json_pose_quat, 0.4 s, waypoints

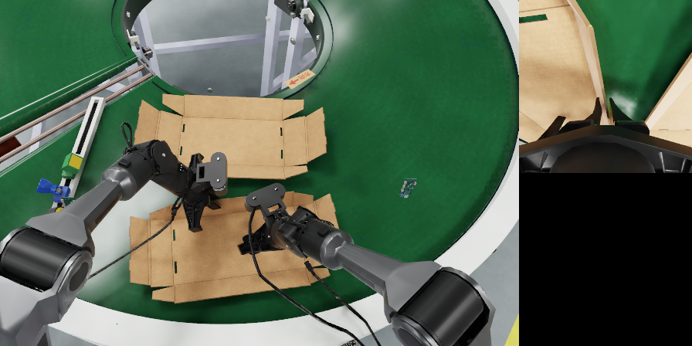R 307 -73 17, 33 14 -93, -41 91 0, 83. L 371 47 38, 2 -48 -88, 100 1 2, 9. Camera -2 2 850, 48 -6 -88, -2 -100 5
{"right": {"position": [0.307, -0.073, 0.017], "rotation": [0.178, -0.204, 0.962, 0.037], "gripper": 0.083}, "left": {"position": [0.371, 0.047, 0.038], "rotation": [0.182, 0.682, 0.688, -0.169], "gripper": 0.009}}

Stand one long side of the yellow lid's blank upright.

{"right": {"position": [0.292, -0.085, -0.005], "rotation": [0.142, -0.211, 0.967, 0.016]}, "left": {"position": [0.378, 0.045, 0.025], "rotation": [0.178, 0.691, 0.682, -0.159], "gripper": 0.000}}
